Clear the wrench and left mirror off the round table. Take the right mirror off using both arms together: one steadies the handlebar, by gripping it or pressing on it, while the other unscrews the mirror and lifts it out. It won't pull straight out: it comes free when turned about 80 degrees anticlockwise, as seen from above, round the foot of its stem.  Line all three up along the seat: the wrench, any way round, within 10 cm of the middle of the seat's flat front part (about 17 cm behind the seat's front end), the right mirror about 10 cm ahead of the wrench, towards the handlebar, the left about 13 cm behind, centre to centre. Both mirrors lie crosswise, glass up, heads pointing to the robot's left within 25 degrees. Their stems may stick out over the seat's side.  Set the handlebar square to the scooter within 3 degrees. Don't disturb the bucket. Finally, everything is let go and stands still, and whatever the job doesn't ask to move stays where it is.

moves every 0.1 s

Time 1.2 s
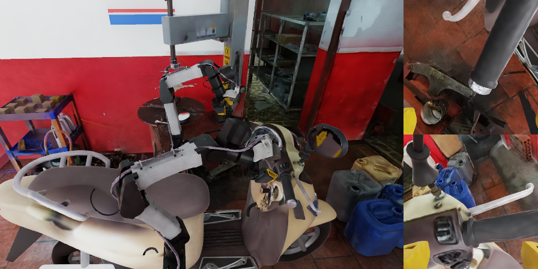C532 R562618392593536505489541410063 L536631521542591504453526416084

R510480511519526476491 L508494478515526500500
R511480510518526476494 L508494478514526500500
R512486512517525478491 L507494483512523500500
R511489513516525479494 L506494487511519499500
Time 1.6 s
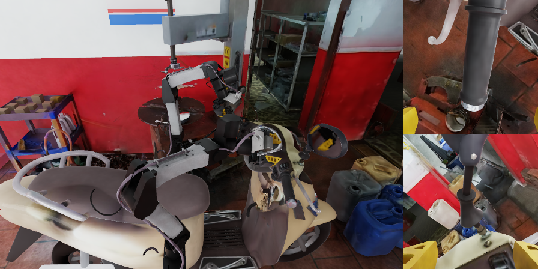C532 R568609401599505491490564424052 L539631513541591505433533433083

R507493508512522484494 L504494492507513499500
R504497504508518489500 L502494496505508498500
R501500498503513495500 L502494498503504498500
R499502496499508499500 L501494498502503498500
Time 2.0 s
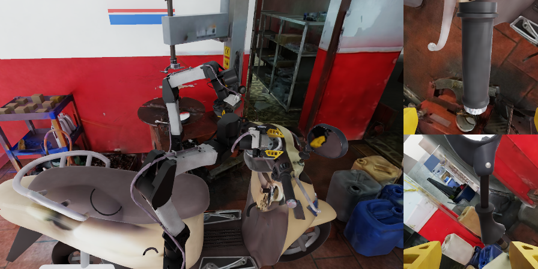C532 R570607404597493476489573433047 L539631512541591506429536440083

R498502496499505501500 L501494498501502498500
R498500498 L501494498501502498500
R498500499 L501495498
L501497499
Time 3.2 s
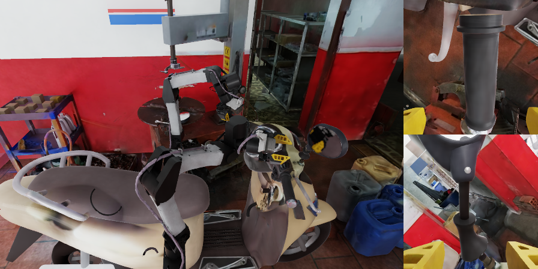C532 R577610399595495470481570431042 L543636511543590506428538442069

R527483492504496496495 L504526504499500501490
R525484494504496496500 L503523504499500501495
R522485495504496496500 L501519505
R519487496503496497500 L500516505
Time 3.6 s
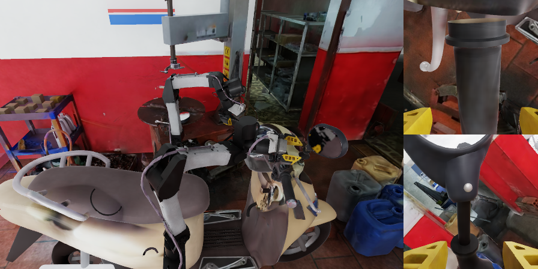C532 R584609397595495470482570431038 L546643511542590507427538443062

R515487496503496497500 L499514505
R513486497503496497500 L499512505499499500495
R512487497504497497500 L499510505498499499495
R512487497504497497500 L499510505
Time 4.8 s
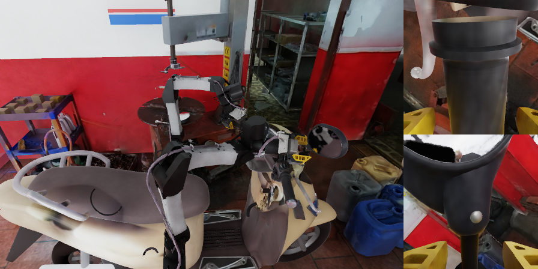C532 R590607395596494472484571431038 L548649512543590507427538443057

R501494499502499498500 L497502502
hold
hold
hold
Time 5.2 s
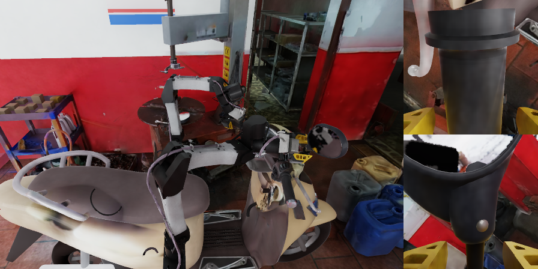C532 R590606395596493473486572432038 L547649512543590505427538442057

hold
R500499499500500500462 L500500501500499500460
R500499500500500500462 L500500501501499500460
R500499500500500500488 L500500501501499500464
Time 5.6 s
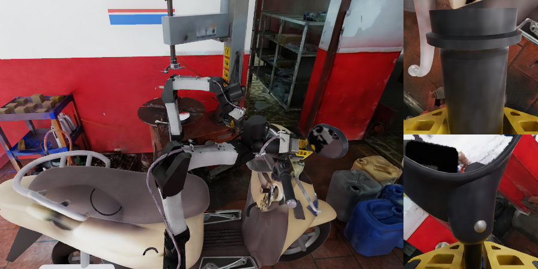C532 R590606395596494473485572432010 L547649512543590505428538442032

R499498501501500499491 L500500500500499501469
R499498501501500499491 L500500500500500501468
R499498501501500499491 L500500500501500500468
R499498500
R499498500
R499499501
R499499501
R502499504502493499491
R504500507503486499491
R506500509504477499491
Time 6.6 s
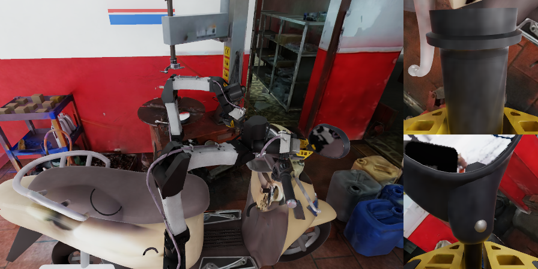C532 R591606395597494476488571431010 L547649512543590505428538442032

R507500510505471499491
R507500511506467499491
R506500511506466499491
R505500512507466499491
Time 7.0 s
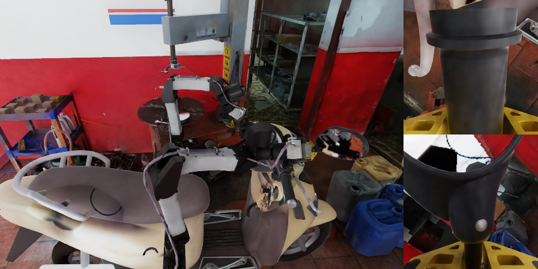C532 R594606395600495502505573432010 L547649512543590505428538442032

R504500512507466499491
R503500511507467499491
R502500511507468500491
R501499511507469500491
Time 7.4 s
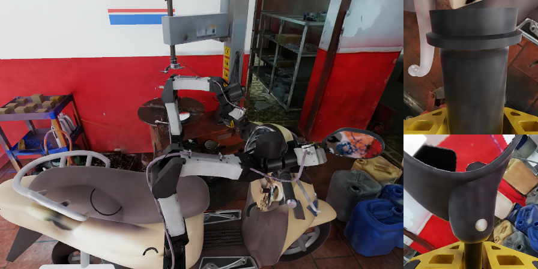C532 R596606397595492532526576440010 L547649512543590505428538442032

R500498511506470500491
R500497511505470500491
R499496511503470499491
R497495512502470498491
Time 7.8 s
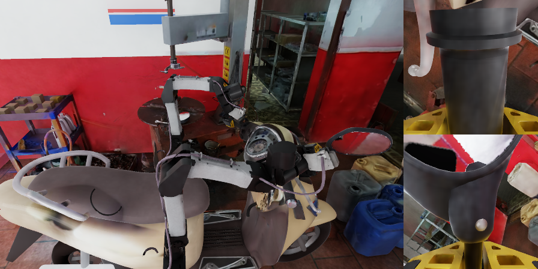C532 R598606398584489553541577451010 L547649512543590505428538442032

R496494512501471498491
R495493511501473497491
R495492510500474496491
R495490508500478496491
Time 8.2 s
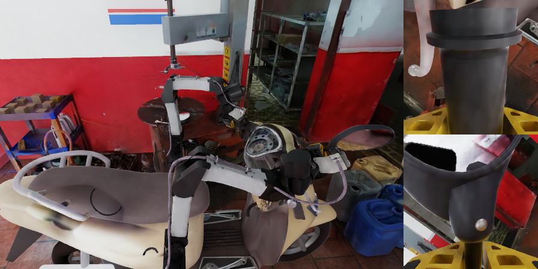C532 R599606400564485575555577468010 L547649512543590505428538442032

R495489507499481496491
R495487505499486496491
R496486504498489495491
R496484502498493495491
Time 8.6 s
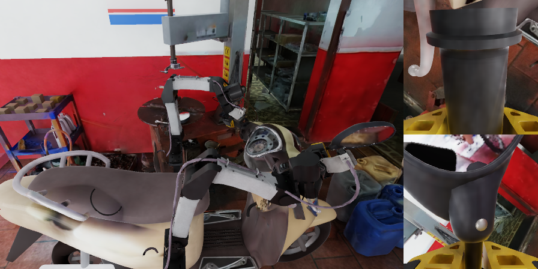C532 R600605401553483583559578478010 L547649512543590505428538442032

R496483501498496494491
R495481501498498494491
R495479501497499493491
R495482501497500493491
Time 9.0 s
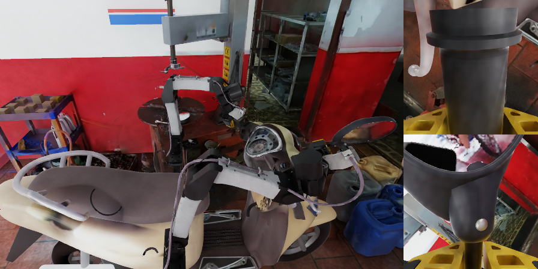C532 R600602401550482584561577480010 L547649512543590505428538442032

R496486500497500494491
R498490499498501495491
R498490499498502495491
R499491499498502495491
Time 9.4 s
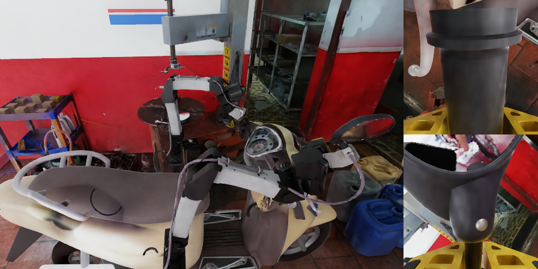C532 R599601402549483585561577480010 L547649512543590505428538442032

R499491499498502495491
R498491499498502495491
R498493499498502495491
R498495499499502496491
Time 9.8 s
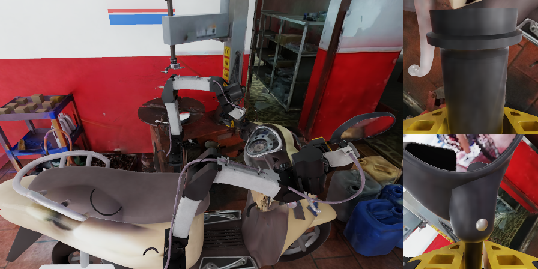C532 R599600402549483585563575479010 L547649512543590505428538442032

R498494499500501497491
R498495499
R499495499
R499495499
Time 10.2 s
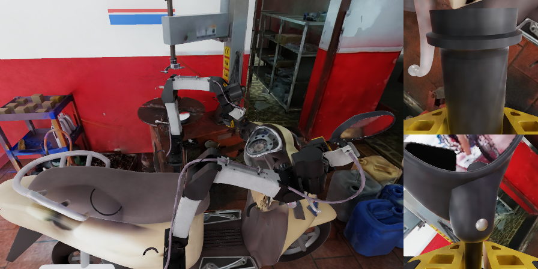C532 R599600402549482585564574479010 L547649512543590505428538442032

R499496499
R499496499
R499497499
R499497499
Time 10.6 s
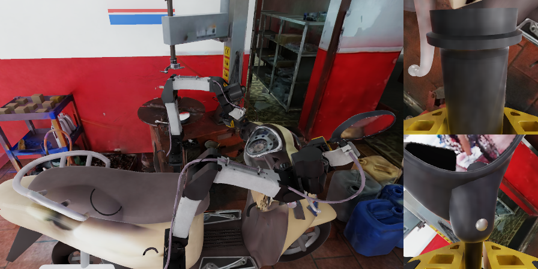C532 R599600402549482585564573478010 L547649512543590505428538442032

R499498499
R499498499
R499498500
R499498499
R499498500
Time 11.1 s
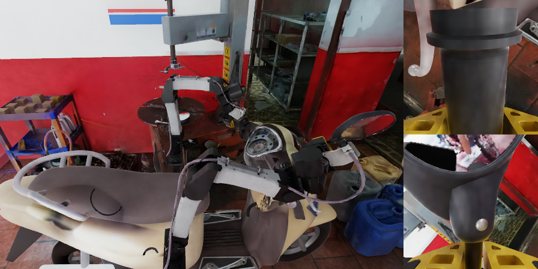C532 R599599401550482585564574479010 L547649512543590505428538442032

R499498500
hold
R499498500
hold
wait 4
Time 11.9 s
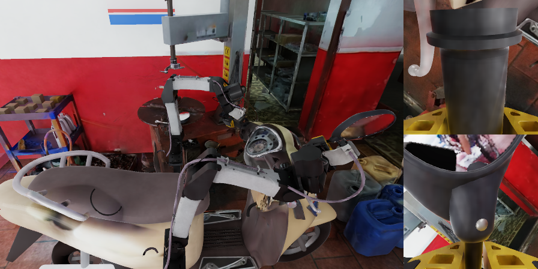C532 R599599401549481585564574479010 L547649512543590505428538442032

R501492499
R502484499
R502479499 L502499501
R503482500 L504498502500501500490
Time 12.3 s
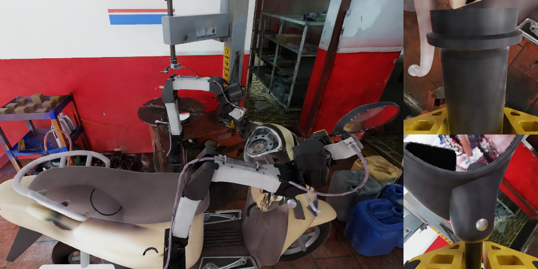C532 R599593401549481585565573479010 L547649512543590505428538442032

R504492500 L504497501
R505499500 L508495502501504500490
R507504500500500503491 L511494503502506500490
R507505500500500504491 L513493503503507500490
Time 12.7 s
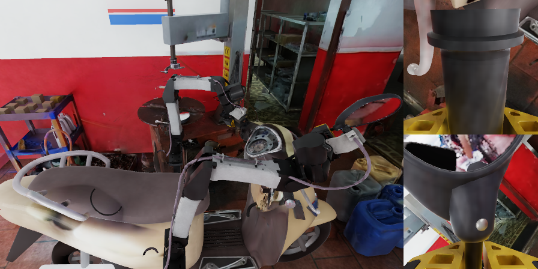C532 R598588401549480585566572478010 L548649513541591506427537443032

R507507500500500503491 L513492503502508499490
R507509500 L513493503502508499490
R508511500500500503491 L514492503502508499490
R508511500500500503491 L513493503501508499490
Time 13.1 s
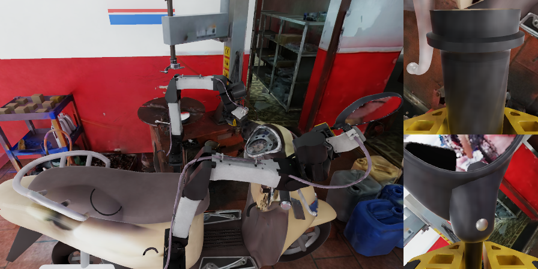C532 R598587401549480585566572478010 L550648513541591507425538446032

R508511500 L512494502501507498490
R508511500 L511494501500507498490
R508511500 L509495501500506498490
R507510500 L509495501500506498490
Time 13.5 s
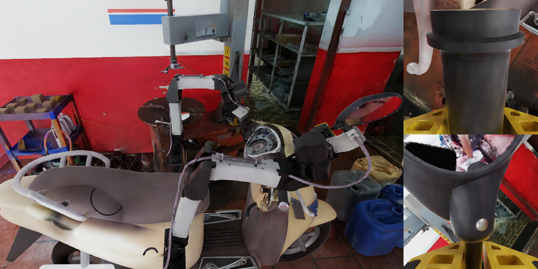C532 R598587401549480585566572478010 L551647514541591507424538448032

R507510500 L508496501500506498490
R507509500 L508496501500506498490
R506508500 L508496501500506498490
R503504500 L508496501500506498490
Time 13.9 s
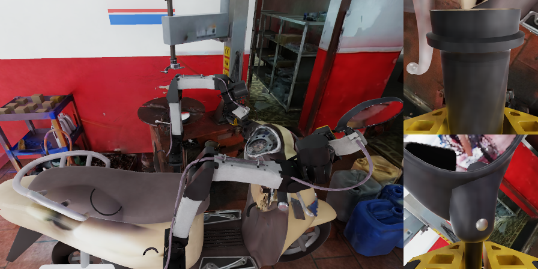C532 R600590401550482585564574479010 L552647514541591507423538448032

L506496500500505498490
R498498500 L505497500500504499490
R498498500 L505497500500504498490
R498498500 L504498500500504498490
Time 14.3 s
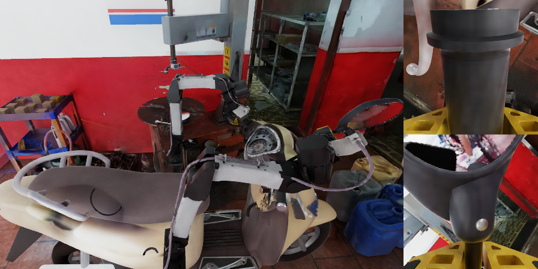C532 R600590401550482585564574479010 L553647514541591506423538449032

R498498500 L502499499500503499490
R499498500 L502499499
R499498500 L502499500
R499498500 L502498499
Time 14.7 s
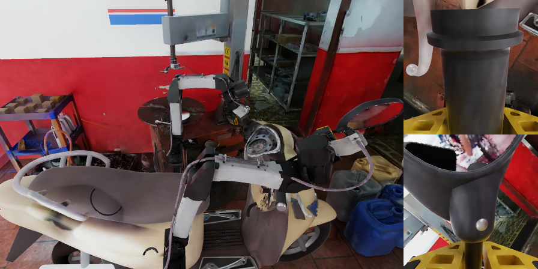C532 R600590401550482585564574479010 L553647514541591505422538450032

R499499500 L502499499
R499498500 L502499500
L502499500
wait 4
R483499501496503499491 L501499500501501499525
R467499502493505499491 L501499500501501499525
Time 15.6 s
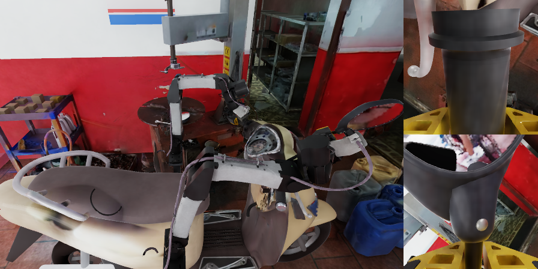C532 R600591401550483585563575478010 L553646514541591505422538451035

R441496503488508496491 L500500500501501499523
R421489505483510490491 L493504496497497503500
R413489507480511487491 L486494497496495503500
R415493507478511485491 L481484499495495503500
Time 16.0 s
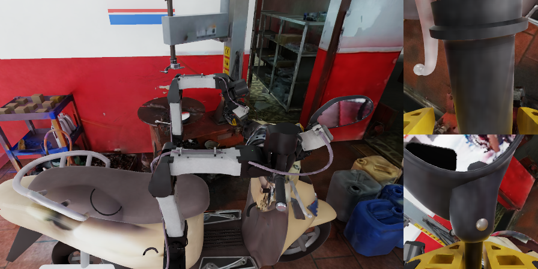C532 R575588401561497579557571459010 L553645515541591507419540457058

R423509511478510487491 L475475509491489501500
R433525511478511491491 L471471519487483499500
R445539512477505493491 L465479530481474501500
R454545511475500493491 L464486533476469501500
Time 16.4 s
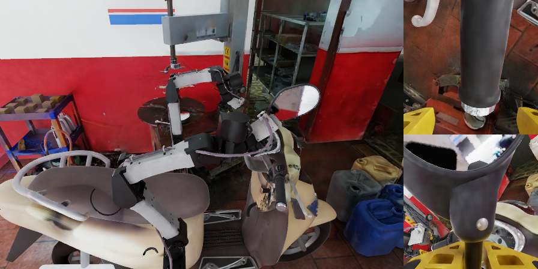C532 R548591404567508574560553440010 L543639526537593507427534440058

R461551513472493493491 L464495534473466502500
R462556516470488494491 L464500531471466503500
R463561519470484493491 L462507529470466504500
R463564521470482493491 L462512528470466504500
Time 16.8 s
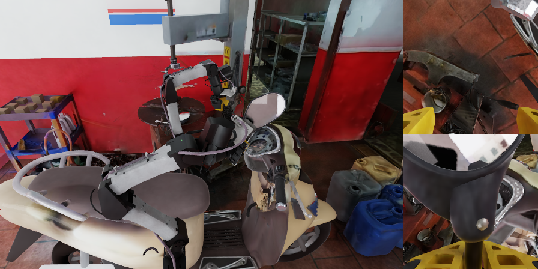C532 R534607408560527575569530434010 L531639544532595500455515412058

R462567522470481493491 L458517531477465501500
R463569522470482494491 L456519534484465498500
R464571520470483494491 L452521537490464497492
R465572518470485495491 L452523540493464497492
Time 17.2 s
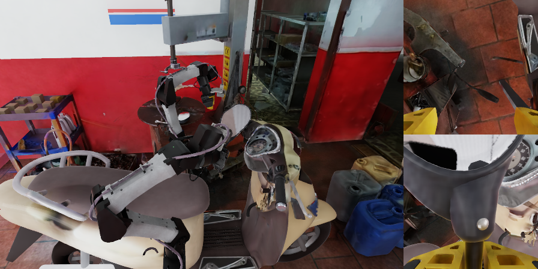C532 R518625416545547576584504447010 L514645561533594502492505400053

R466573516470487496491 L452528540493464498492
R467573515470488496491 L452530539493464497500
R468574513470490496491 L453531534494464497494
R468574512470491496491 L454532530494464496500
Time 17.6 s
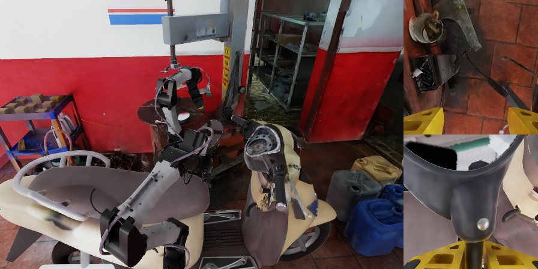C532 R505642422535563569593486466010 L498653577531594513526505404045

R468574512470492496491 L457532524495463497500
R468575512469494496491 L458533520495461497500
R469575510469494496491 L459534514495458498500
R470573508470494495491 L458535511495456499500
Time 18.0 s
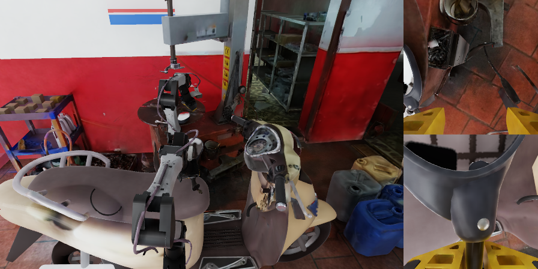C532 R491665428529583548595470494010 L481664589523594526564506423043

R477569503477497496491 L458536506495455499500
R482566501484500497491 L457537504496454499500
R491562495491503499491 L457538502496453499495
R496561491494505500491 L457538502497453499495
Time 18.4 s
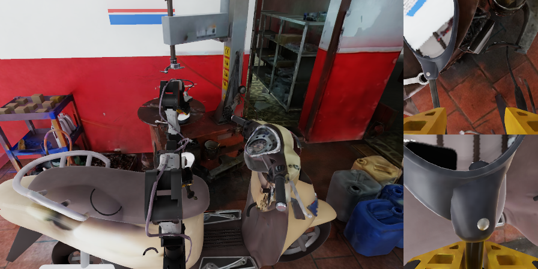C532 R485683432530587539594466504010 L466675594508593534589508456040

R499553487495505500491 L465533500497459498500
R499545486494505501491 L473529496496466498500
R498535486495504501491 L485522493495477497500
R499529487496504501491 L493515492496485497500
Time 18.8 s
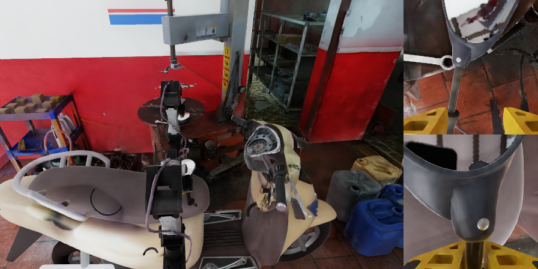C532 R485692432530587538594466504010 L458680595498593535598509482039

R499524487496504501491 L498511492497490497500
R499520487495504501491 L500511492497492497500
R499518487495504501491 L501511492497493497500
R498517487496504501491 L501511492497494497500
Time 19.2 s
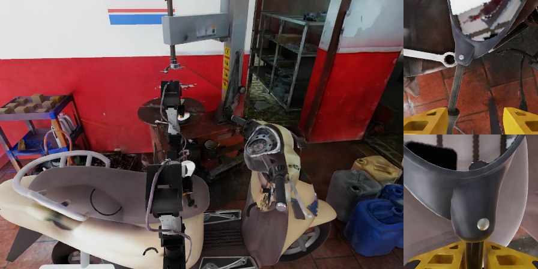C532 R485694432531588537594466504010 L457682595497594534599508486039

R498516487496504501491 L501508493497495497500
R499516487496504501491 L501504496498497498500
R499513489497503501491 L501502498
R499508494 L501502498
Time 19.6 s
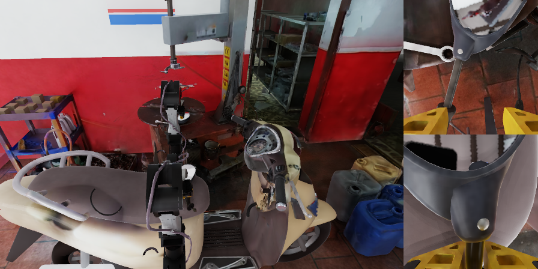C532 R485697429531589534594466502010 L457683594498594533599506490039

R499503498 L501502498
hold
hold
hold
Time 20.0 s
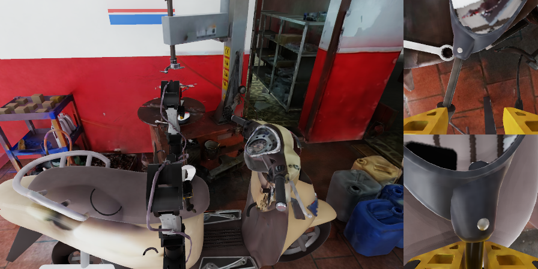C532 R485697429531589534594467501010 L457683593498594533599506490039

hold
R500500499500500500515 L497505502494504501500
R500500500500500500515 L493510505489508501500
R500500499499499500514 L491509512487512502495
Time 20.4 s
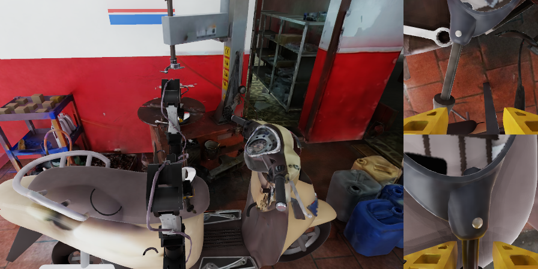C532 R485697429532588534594466500025 L456688591498598520599505487037

R499500498 L492502520490516501495
R494487492498499501510 L492501522491517501495
R489474487499499501509 L492503520490517501500
R490472496503500501500 L495499517494514501500
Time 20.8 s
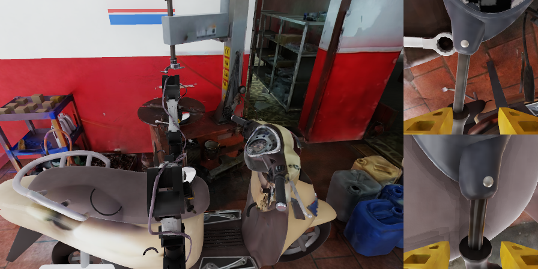C532 R483695424531590530594466504035 L453692594499600503596502474032

R495466502507502502508 L495501517496513501500
R500466493503504503508 L494503516495512501500
R510465487503509507507 L494511515497509501500
R517465488504513511500 L496517513500506501500
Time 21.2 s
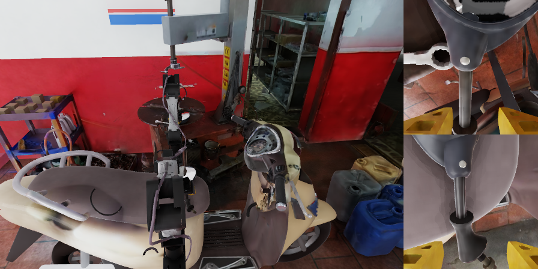C532 R485685420531590529595468498045 L452697596499600495594499465032

R514475492504511511500 L497511511503504501500
R514479491503509513500 L498508506502503501500
R517479487501509515500 L499508502
R514480489501507513500 L499508502
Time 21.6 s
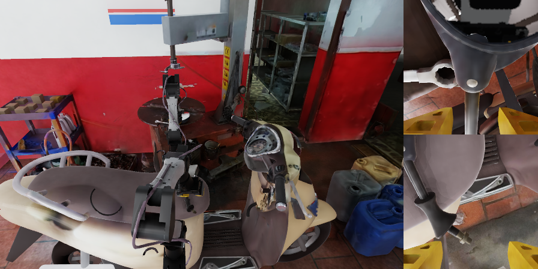C532 R494679414527593524595477480046 L452699598499600496593499464032

R512478492503505513507 L499505502
R512480491503504513507 L499503502
R513480491503504513500 L499501503
R505484497504500510500 L499501503
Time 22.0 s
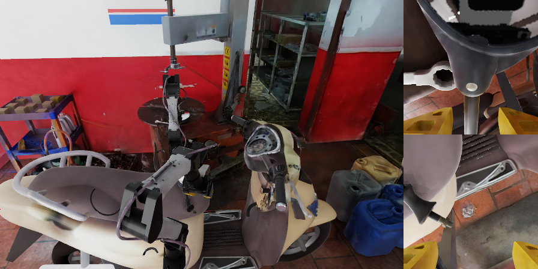C532 R500674409521595522594486469052 L452700598499600496593499464032

R503487500504499509500 L499501503
R503488499503500509500 L499501503
R505488498502501508500 L499501502
R504488500503500507500
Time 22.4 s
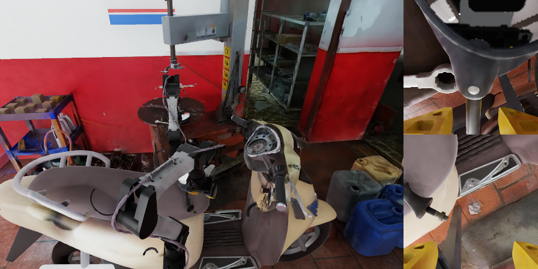C532 R502671407517596521593492465052 L452700598499600497593500463032

R502490501503499506500
R502491501503499506500
R502491501503499506500
R503490501503500506500
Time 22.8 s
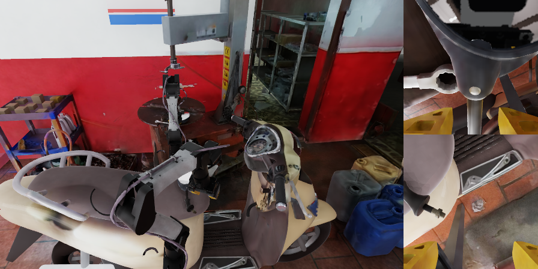C532 R505670405513597521592495462052 L451700599498600497593500462032

R502491501503500505500
R500492503503499504500
R498494504503498504500
R497495505503498504500
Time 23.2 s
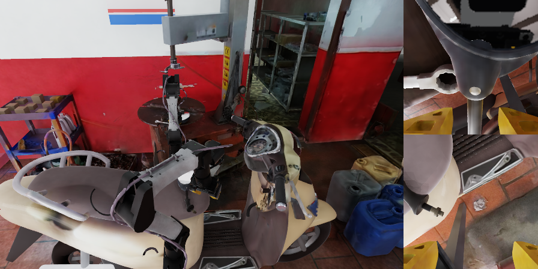C532 R505669405512597521592497461052 L451700599498600497593500462032

R497495504503498503500
R497495504503498503500
R497494504503498503500
R498495504503498502500
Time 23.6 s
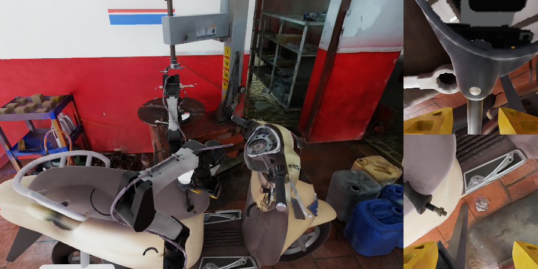C532 R505668405511597522592499461052 L451700599498600497593500462032

R499498503
hold
hold
hold
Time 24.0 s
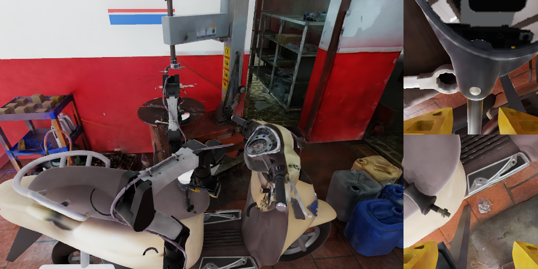C532 R504668406509597524593500463052 L451700599498600497593500462032

hold
hold
L500500500500500500468
L500500500500500500468
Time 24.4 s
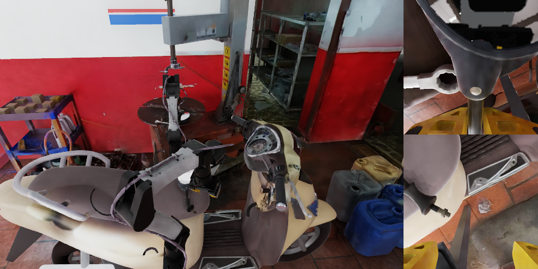C532 R504668406509597524593501463052 L451700599498600497592500462010

L500500500500500500490
L500500500500500500491
L500500500500500500491
L500493500
L500486500
L500472497
L500459495
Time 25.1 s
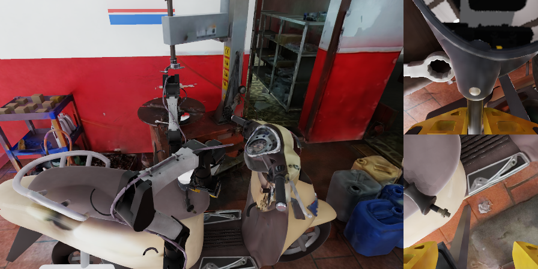C532 R504668406509597524593501463052 L452699595499600490592498462010

L500462503506500500491
L499468515510500501491
L499474518511500500491
L499477516509500500491
